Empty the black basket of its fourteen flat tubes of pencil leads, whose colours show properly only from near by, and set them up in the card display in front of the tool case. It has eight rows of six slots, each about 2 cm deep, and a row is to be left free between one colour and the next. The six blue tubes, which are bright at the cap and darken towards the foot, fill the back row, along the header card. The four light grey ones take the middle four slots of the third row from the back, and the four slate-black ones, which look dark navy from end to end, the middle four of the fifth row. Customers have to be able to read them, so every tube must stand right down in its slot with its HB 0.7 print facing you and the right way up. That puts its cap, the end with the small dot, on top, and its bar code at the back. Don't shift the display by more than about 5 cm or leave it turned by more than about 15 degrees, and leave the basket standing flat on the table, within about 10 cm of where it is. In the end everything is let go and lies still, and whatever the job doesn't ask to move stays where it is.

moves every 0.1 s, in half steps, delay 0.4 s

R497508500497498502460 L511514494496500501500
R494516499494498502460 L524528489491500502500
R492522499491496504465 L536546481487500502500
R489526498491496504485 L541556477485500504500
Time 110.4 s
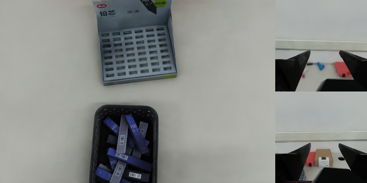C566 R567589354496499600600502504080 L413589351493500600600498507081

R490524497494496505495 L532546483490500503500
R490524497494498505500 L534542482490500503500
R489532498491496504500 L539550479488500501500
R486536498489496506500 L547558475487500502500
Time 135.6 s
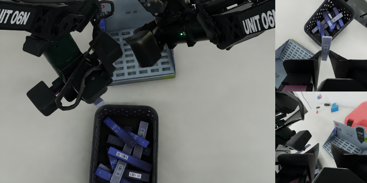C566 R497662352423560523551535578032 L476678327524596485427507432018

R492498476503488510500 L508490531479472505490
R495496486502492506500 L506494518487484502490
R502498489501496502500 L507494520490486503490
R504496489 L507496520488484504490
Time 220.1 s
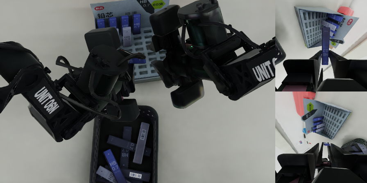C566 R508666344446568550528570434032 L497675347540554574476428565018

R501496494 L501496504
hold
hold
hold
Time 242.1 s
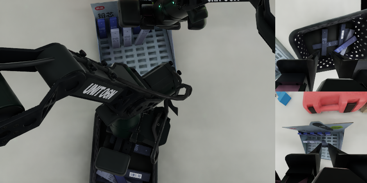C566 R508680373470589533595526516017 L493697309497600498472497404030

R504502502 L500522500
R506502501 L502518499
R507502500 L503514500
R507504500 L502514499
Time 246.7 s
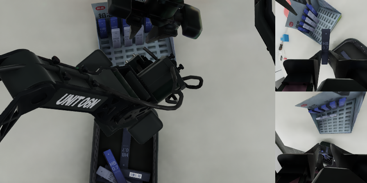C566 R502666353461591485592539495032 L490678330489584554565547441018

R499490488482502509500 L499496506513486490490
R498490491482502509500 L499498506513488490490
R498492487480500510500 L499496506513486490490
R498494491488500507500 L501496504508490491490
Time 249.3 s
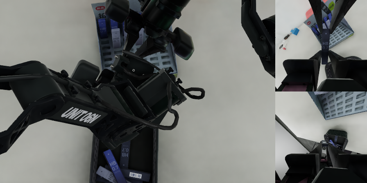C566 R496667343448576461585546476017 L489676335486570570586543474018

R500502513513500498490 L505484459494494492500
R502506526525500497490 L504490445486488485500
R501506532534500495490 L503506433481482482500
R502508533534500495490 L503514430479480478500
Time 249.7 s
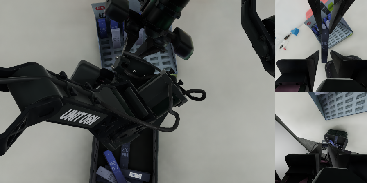C566 R496667343448576462585547476017 L489674333487570570586543473030

R502508533534498492490 L502522432477478479500
R502506533536498491490 L503522433476476481500
R501506529534498492490 L502524439477476482500
R501506529534498492490 L505522444478476481500
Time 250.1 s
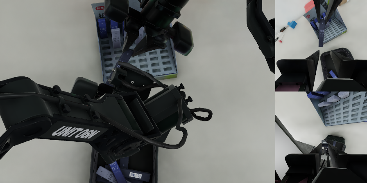C566 R496669348450583475586548484017 L490673322488577563592532478030

R501504529533498491490 L502522446477474482500
R502504526533498488490 L502522449475474483500
R502506526533498488490 L501520452476472485500
R503508525533498488490 L502518456478474487500
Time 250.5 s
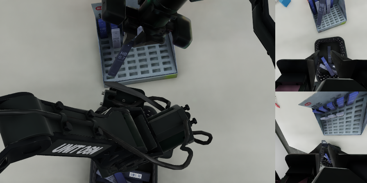C566 R497670354455589494589545496017 L491677310490587548598517491030

R500510520532498486490 L497518460476474488500
R500512517532498486490 L500520463474474489500
R501506512518500491490 L501514477485484494500
R500510507509500496490 L500510480486482495500
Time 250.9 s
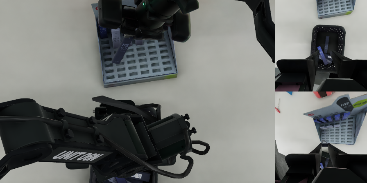C566 R497671359462591514593537508017 L491681300493594532600505507030

R497512510506500498490 L500510480485480496500
R498514507505500496490 L498510481485482496500
R498510504 L500510487486484495500
R497510502 L500510487486484495500
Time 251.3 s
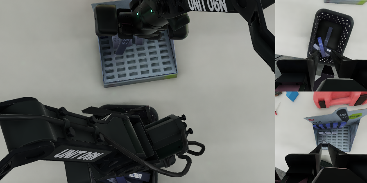C566 R497673362469590529595528515017 L492684294495598519598501522030

R495508504 L500510487486484498500
R497508502 L500508490489488498500
R498508501 L501508494492490499500
R498510501 L500510493489490498500
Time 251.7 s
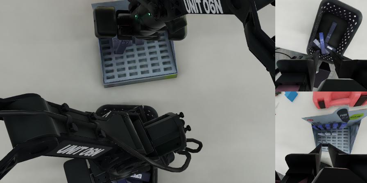C566 R497675363470590531595527515017 L491686291496600509594501534030

R498510501 L500510493489490498500
R498506501 L499506496494494499500
hold
hold
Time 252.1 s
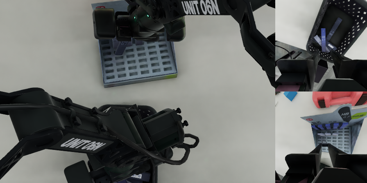C566 R496677363470590531595527516017 L492688289497600501591502542030

hold
hold
hold
R502502496503500500490 L500504500
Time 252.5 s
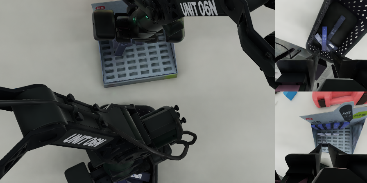C566 R496678363470590531595526516017 L492689289498600497589503545030

R502506493 L500510503
R502508493 L497518502
R500506497 L500522503498500501500
R500506500 L498524501
R502508499 L500524503500500503500
R500506500 L500526503
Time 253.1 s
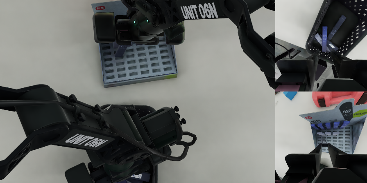C566 R496679362470590532595526516017 L492690289498600497589503545030

R502508499 L500526503500500503500
R501504502 L500524503
R501504502 L500524503497500502500
R500502503 L501520502
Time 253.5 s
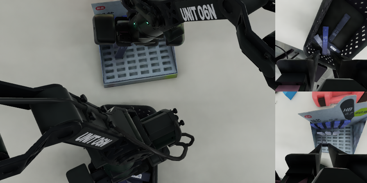C566 R496680362470590532595526516017 L491695289497600496589505546030

R502504503 L501518502
R506502501 L500518500
R507502500 L500516500
R506500501 L500512500
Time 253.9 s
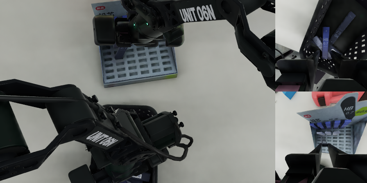C566 R496681362470590532595526516017 L491700290495600496589506546030

R507502500 L499510498
R502504499500498493490 L502508499
R494504499500500487490 L502508499
R492506499499500486490 L501504502500502500470
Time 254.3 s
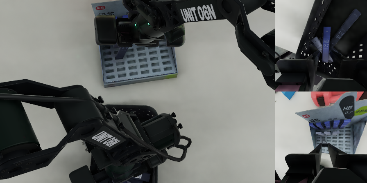C566 R497681363469590532595527516017 L490703290495600495589507546030

R490506500500500487490 L503500500500502500470
R493504500499502488490 L502500499500500500482
R490502500500502487490 L502500499500500500483
R490502500499500488490 L500500500500500500483
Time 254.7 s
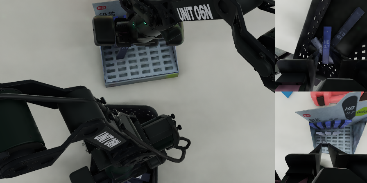C566 R496681363472591532596523517017 L490704290495600495589507546030

R496502501500500493490
hold
hold
hold
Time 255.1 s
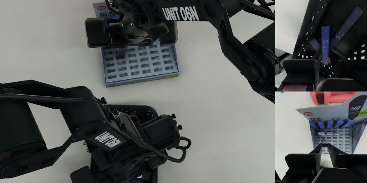C566 R494682363482593532598513516017 L491705290495600496589507545018

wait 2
R487504500499500488490 L500486500
R474510499498502474490 L500470500
R477510499498500481490 L499448498
R486510501500500493490 L500432500
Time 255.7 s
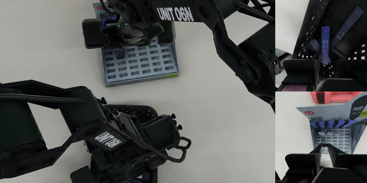C566 R494683363484593532598511517017 L491705290495600496589507545018

R497512500 L498430517503508498490
R497508500 L495436534506516498490
L497462527503512498490
R500502500500500500514 L500478530508518497490
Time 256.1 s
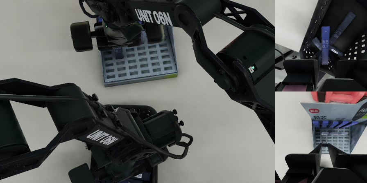C566 R490684363495595532599500516017 L491697290495600495589507545018

R500500500498500501507 L497484537511526494490
R500500500498500501505 L499484548515534494490
L496488548514534495490
R499488498 L496492545515534496490
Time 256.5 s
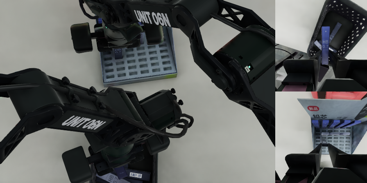C566 R490686363495595531599500516018 L490687295496600498592505538018

R500480497 L497492547515536496490
R505466486499504506500 L499490546518536497490
R515458479497508510500 L498490544518534497490
R517462472493516520509 L497492542517534500490
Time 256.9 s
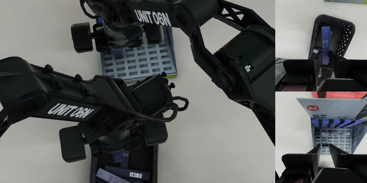C566 R490686363494595531599501516024 L489685304500600507598499517018

R518468474489522528509 L497492540517536500490
R518476474487524532506 L498492541518536501490
R518480474485524531500 L499490538518534501490
R517482472484524529500 L499490536520534503490
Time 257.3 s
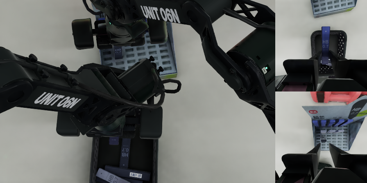C566 R491680361493595531599503514024 L489683311505599516600496495018

R520486473483524530500 L498492534520534503490
R517484475481524532500 L498492534521534505490
R518486477480524530500 L498492531521532505490
R515486476480524527500 L499494528519532506490
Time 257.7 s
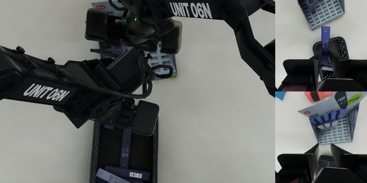C566 R495674355477594525596526494032 L488682320510596527595499469018

R515490476477522527500 L499494528520530507490
R512488479477522527500 L500494527520530507490
R515488479475522526500 L501494524522530509490
R514490482473522525500 L498496521522530509490
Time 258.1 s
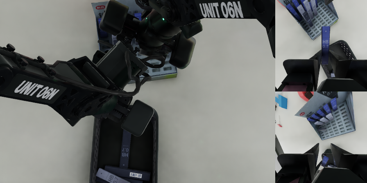C566 R499671351463591519588541476032 L488681326514592536587506450018

R512490483473520525500 L499496518522528509490
R511490484473520525500 L498496517520528510490
R509490486473518525500 L499496516520526510490
R504494489482512516500 L500498510512516506490
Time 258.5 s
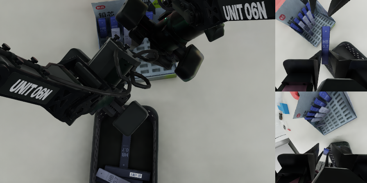C566 R501669346449585512572550453032 L488679331519587546572519433018

R504494489482510513500 L502498509511514504490
R504494489480510513500 L500498510514514505490
R504494492481510514500 L499498508515514506490
R505496494487508510500 L500498507509512506490
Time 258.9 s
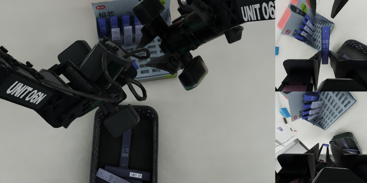C566 R503667343437577506556551435032 L487679335523582553557533425018

R508498491494504505500 L501496512508508504490
R507496490495502504500 L500498510507508502490
R504496495 L501498504504504502490
hold
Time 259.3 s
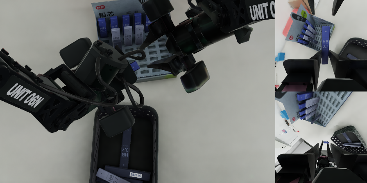C566 R504666342431573502548548426032 L487678336525578557549540423018

hold
hold
hold
hold
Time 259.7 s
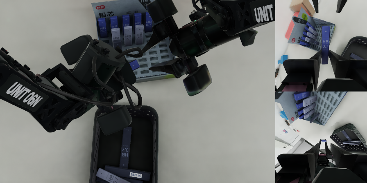C566 R505665340429571501546546424032 L487678338526577559544545422018

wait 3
R492508499
R483518498
R479522498503500500500
R479522498
R483520498
R487516500
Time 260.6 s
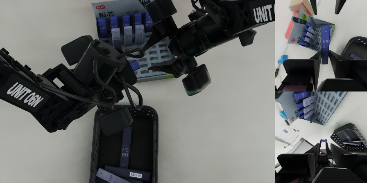C566 R504666340429571501545547424032 L487678338526577559544545422018

R493510500500500500467
R496506501500500500467
R499504498500500500480 L500500500500500500516
R500502500500500500483 L499502498500500500516
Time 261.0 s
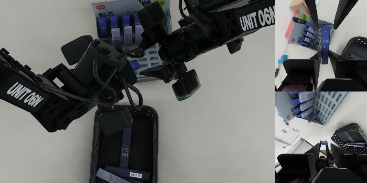C566 R500670340429570502545548425032 L487678338526577559544545422018

R499502498500500500483 L499498498500500500514
R500502500500500500483 L499498498
L496488488
L491480484
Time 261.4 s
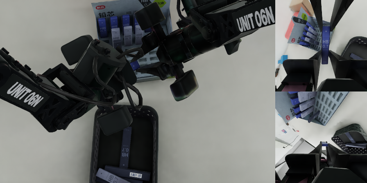C566 R500671340429570502545548425017 L487678338526576559544545422024

R508496514511496494490 L493480478498512511500
R515490531522492489490 L495486474499524523500
R522484546530486483490 L503494473499532528500
R527482553531484482490 L507502475499532528500
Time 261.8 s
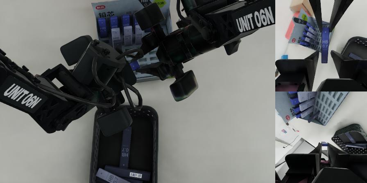C566 R500671340429570502545548425017 L487677336526577559544545422032

R529480556533482481490 L509508478497532527500
R528482554531482482490 L510510480498532524500
R527482553530482480490 L510510483496534525500
R525484551529482479490 L510512483496534525500
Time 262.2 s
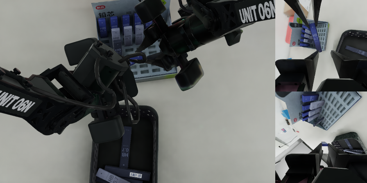C566 R503669347435575508554554435017 L486674331523581554524549416032

R525484551528482477490 L510514483496536525500
R523484548528482477490 L511514484497534522500
R523484548528482477490 L509512486497534522500
R523486545525480477490 L510512487495536521500
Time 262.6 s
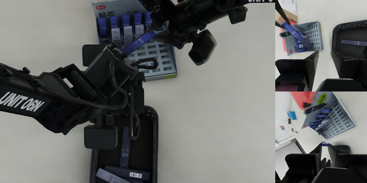C566 R508665357443581516569557455017 L488676328520586547496549413032

R524486542524480475490 L509512488494536519500
R524484542524480475490 L507512490493536520500
R521488539523480473490 L509512488494536519500
R519488538523480473490 L509512488494538519500
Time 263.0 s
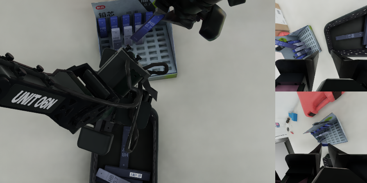C566 R513663367454585525582552475017 L490679324517590540468543416032

R517492537521478472490 L506512488493538518500
R516502535519478471490 L509510488493538518500
R511520529517482475490 L506510491492536516500
R507530522513486480490 L506510491492538516500
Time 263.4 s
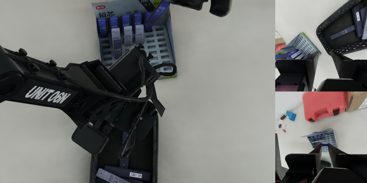C566 R517660375465588532592539495017 L491681322513594532443533425032

R501540512506492488490 L507508492492538513500
R499538508 L504510492492538513500
R495534506 L505510494491538512500
R495532504 L504510492491538512500
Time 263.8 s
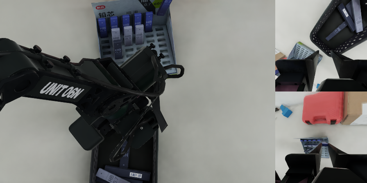C566 R520662381476589539597521512017 L493684320509597523422522441032

R498522501 L504504495495524506500
R498518501 L503504498495524506500
R500518503 L502506496492526506500
R497516502 L500504497492524506500
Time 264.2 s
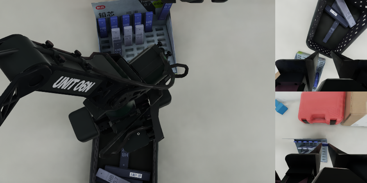C566 R520669382478589540597518515017 L494686318506599515408511463032

R497516500 L499504496494522505500
R497510502 L502504499494522505500
R498510501 L502504499494524505500
R500508503 L502502499495516504500
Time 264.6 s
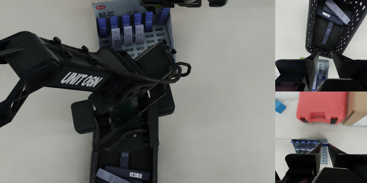C566 R520673383478589540597518515017 L494687317504599509402505481032

R500508503 L500506497495516504500
R500510503 L501506502495520504500
R497508502 L500506500492524503500
R498506501 L500504500496514501500
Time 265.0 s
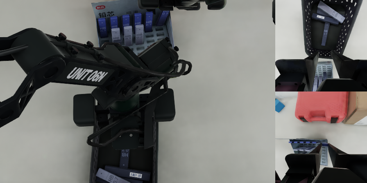C566 R519675383478589540597518515017 L494687317502600505400502494032

hold
hold
hold
hold
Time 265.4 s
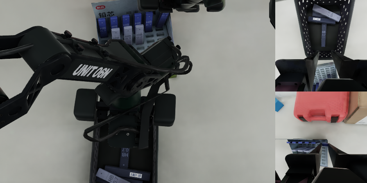C566 R519678383478589540597518515017 L494689317500600500400500508032

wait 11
R500502497503498500490 L499506496
R501506492504496499490 L500512490
R501508492 L499522486
R500506497 L502528486
R498506501 L500532490
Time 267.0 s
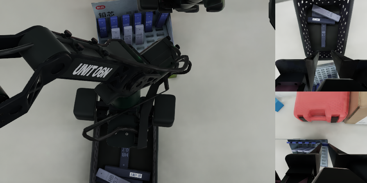C566 R519678383478589540597518515017 L494689316500600500400500508032

R501506502 L498532491
R499506498 L501532494
R500506497 L502530499501500502500
R501504502 L503528500
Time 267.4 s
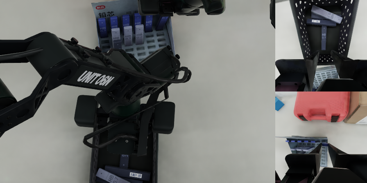C566 R519679382477588541597517517017 L494693314500600500400500509032

R500504503 L501528502
R502504503 L501524502
L502524499
R506500501 L503520500
